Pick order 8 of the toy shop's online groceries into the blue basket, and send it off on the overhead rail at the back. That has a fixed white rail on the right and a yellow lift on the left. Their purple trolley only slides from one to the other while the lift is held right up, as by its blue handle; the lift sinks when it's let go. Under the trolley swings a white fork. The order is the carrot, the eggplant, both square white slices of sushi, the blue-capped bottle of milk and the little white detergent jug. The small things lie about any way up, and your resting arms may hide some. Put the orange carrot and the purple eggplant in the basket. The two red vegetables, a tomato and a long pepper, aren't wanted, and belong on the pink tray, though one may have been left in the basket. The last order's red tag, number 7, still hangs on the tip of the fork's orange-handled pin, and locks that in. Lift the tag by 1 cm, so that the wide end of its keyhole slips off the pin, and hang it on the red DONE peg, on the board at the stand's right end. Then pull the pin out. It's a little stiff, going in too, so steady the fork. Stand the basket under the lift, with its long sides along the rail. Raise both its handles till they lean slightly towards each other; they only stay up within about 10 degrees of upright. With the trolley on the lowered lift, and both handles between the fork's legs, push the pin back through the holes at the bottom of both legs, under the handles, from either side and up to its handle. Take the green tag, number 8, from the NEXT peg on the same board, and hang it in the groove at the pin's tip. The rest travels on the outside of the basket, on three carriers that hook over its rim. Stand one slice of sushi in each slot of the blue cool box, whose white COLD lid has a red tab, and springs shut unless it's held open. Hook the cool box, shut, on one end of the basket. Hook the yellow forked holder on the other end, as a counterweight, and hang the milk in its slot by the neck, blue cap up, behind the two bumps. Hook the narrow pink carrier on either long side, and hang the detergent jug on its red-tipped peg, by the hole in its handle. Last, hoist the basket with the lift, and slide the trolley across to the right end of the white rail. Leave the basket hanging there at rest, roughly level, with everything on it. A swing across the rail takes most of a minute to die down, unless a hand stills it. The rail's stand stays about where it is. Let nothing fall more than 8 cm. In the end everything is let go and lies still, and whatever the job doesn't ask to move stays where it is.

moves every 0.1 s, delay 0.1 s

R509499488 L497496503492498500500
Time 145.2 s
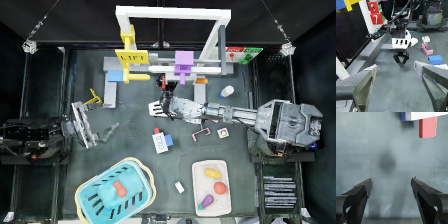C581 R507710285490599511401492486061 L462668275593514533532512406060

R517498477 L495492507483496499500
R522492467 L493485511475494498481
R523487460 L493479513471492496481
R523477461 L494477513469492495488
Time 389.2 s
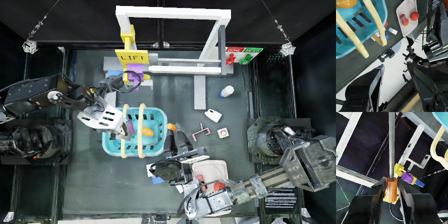C581 R511646264479523595418549471016 L478642258549580466581443484036

L540469507500471505500
L544468509500470503500
L548474512500471500500
L549479511500474498500
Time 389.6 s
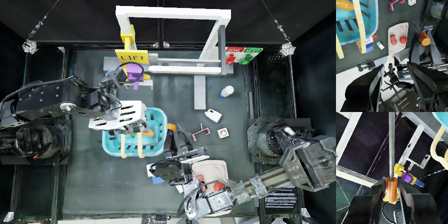C581 R511646264479523595418549471016 L492635262551584484585452519036

L540492505500484496500
L530502500501493496500
L517500496501498496500
L509494495501500496500
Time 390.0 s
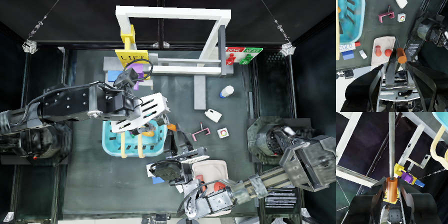C581 R511646264479523595418549471016 L501637265553585492582452532036

L504490495501501496500
L503489495501501496500
L502489495501501496500
L502489495501501497500
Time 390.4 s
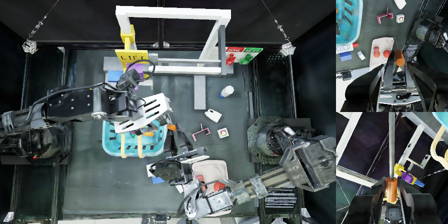C581 R511646264479522595418549471016 L503637265554584493581451532036

L501490495501501497500
L502490495501502497500
L502489495501502497500
L502489495500501497500
L502489495500501497500
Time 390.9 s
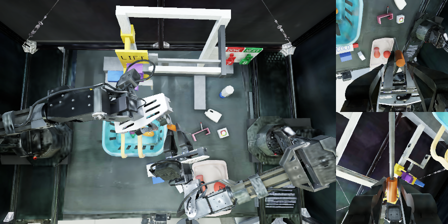C581 R511646264479522595418549471016 L503638265553585493581452532036

L502488495500502496500
L502489495500502496500
L502489495501501496500
L502489495501501497500
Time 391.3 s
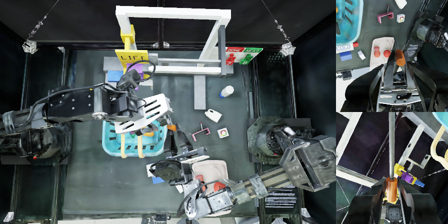C581 R511646264479522595418549471016 L503638265553584492581452533036

L501489495501501497500
L501488495501502496500
L501488495501502496500
L502488495501502496500
L501488495501502497500
L501489495501502497500
L501488495501502496500
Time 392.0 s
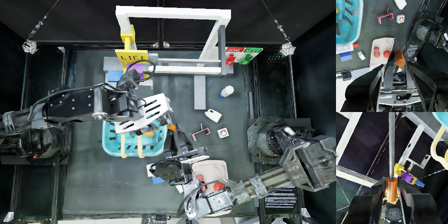C581 R511646264479522595418549471016 L503638265553585493581452532036

L502488495501501496500
L502489495501501496500
L495482495501503497500
L488474495500503497500
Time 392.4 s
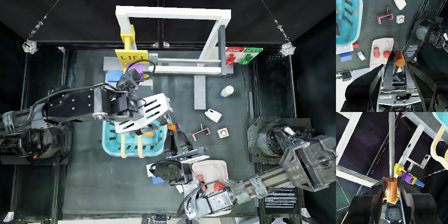C581 R511646264479522595418549471016 L502638265553585493582452532036

L472476490501513496500
L459480487503522494500
L452494486503528493500
L453506485503531493500
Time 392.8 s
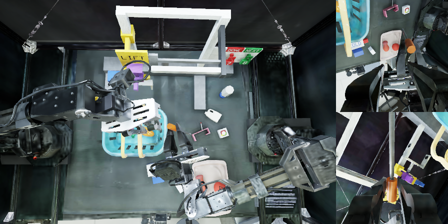C581 R511646264479522595418549471016 L491635261551584483586450511036

L458511487502532490500
L462512488501532487500
L467512491500530484500
L470511494500529481500
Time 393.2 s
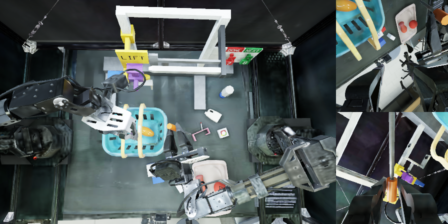C581 R511646264479522595418549471016 L477643257549579464577441475036

L477508497500523481500
L482505499500518481500
L488501499500512484500
L491499498500509487500
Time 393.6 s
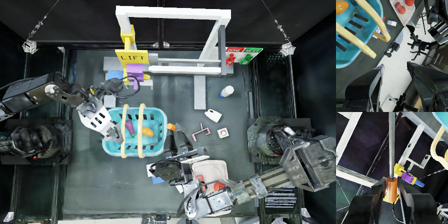C581 R511646264479522595418549471016 L470647257553570452555429457036

L496496498500505491500
L499494498500503494500
L501493498500501496500
L501493498500501497500
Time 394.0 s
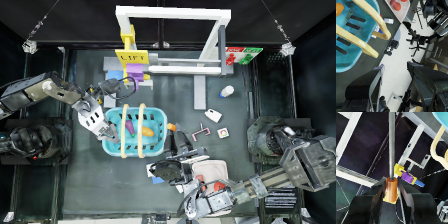C581 R511646264479522595418549471016 L469648257554567449550426455036

L501493498500500497500
L501493499500500497500
L501494499
L501494499501500497500
L501493499501501497500
L501493498501501497500
L501493498501501497500
L501493498501501497500
L501493499501500497500
L502493499501500497500
L501493498500501497500
L501493498500501497500
L501493498500501497500
L502493499501500497500
L501494499501500497500
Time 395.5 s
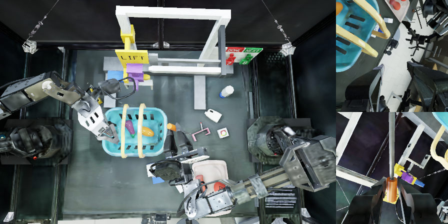C581 R511646264479522595418549471016 L469648257554567449550426456036

L502493499501500497500
L502493499501500497500
L501493499501501497500
L501494499
L501493498500501497500
L501493499501500497500
L502494498
L502493499501500497500
L502493498
L501493498
L501493498
L501494498
L501494498
L502493498
L501494498
L501493498
L501493498
L501493498
L501493498
L501493498
L501493498
L509488497499492506500
L517483496498484515500
L526479496499478518500
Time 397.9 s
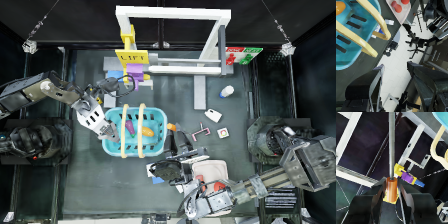C581 R511646264479522595418549471016 L470646257554569452558428461036

L530478498500476517500
L533476502501473514500
L536475506501471512500
L541474509501470508500
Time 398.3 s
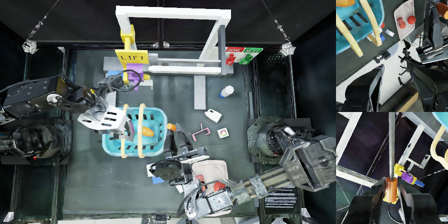C581 R511646264479522595418549471016 L481639258551581470583445492036

L544474512500469505500
L548480513500471502500
L549486513500473500500
L537495507500483498500
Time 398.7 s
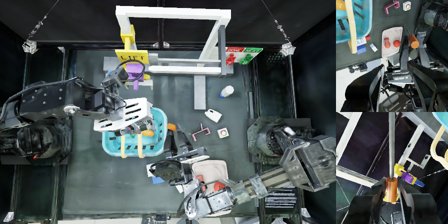C581 R511646264479522595418549471016 L496633263553584488583451526036

L525503502501493498500
L515504500501498498500
L512504498
L508499497
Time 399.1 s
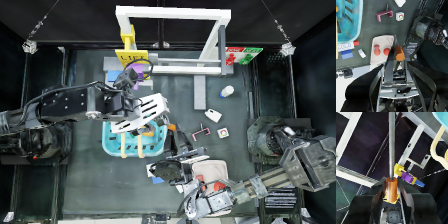C581 R511646264479522595418549471016 L501635264554584492581451531036

L505498497
L503496497
L503496497
L502496497
L502496497
L502496498
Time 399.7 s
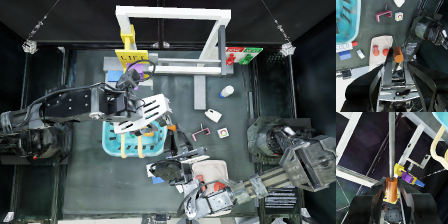C581 R511646264479522595418549471016 L503636264554583492581450531036

L502496499
L502496499
L502495499
L501496498
L501496498
L501497499
L501497499
L501497500
L501498500
L501498499
L501498499
L501498500
L501498499
L501498499
L501498500
L501498499
L505502500499500500500
L509506500498501501500
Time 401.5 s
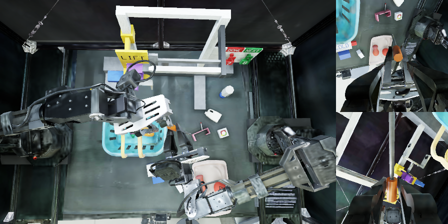C581 R511646264479522595418549471016 L503636264555583492581450531036

L511507500498501501500
L510508501498502502500
L506503502
L505504503
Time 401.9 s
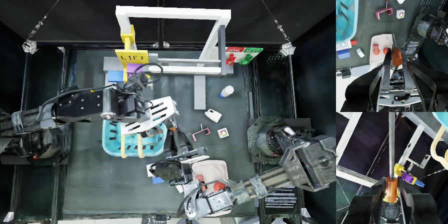C581 R511646264479522595418549471016 L507639263552584488583453531036

L505504503
L504502503
L503503503
L504504502
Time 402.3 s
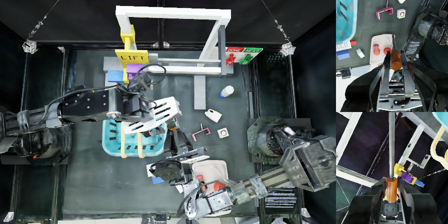C581 R511646264479522595418549471016 L508641263552584488583453531036

L503504501
L503505501
L503507500
L502507500
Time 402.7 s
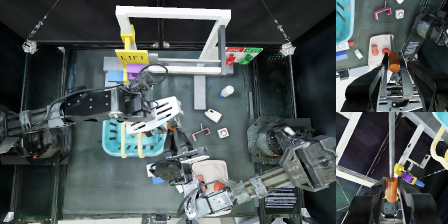C581 R511646264479522595418549471016 L509642263553584488582452531036

L500505500
L499504501
L499503500
L498502500
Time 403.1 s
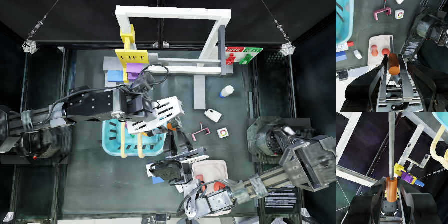C581 R511646264479522595418549471016 L510643263553584488582453531036

L499503500
L498502500
L499503500
L499503500
L499502500
L498502500
L499503500
L499502500
hold
L499502500
hold
L499502501
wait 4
L500500500500500500464
